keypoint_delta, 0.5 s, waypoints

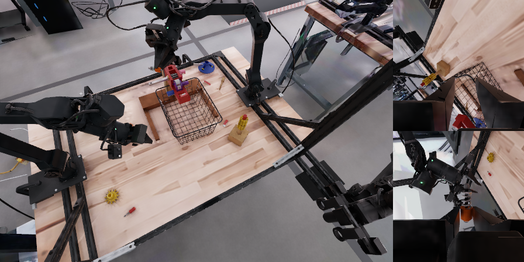R -119 419 479, -31 34 -89, 24 93 27, 14. L -161 548 278, 64 76 8, -74 59 31, 24. Camera 774, 1 87 50, 100 -1 0

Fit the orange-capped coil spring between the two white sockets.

R514513483514594542526555536 L500500500497503501503497499
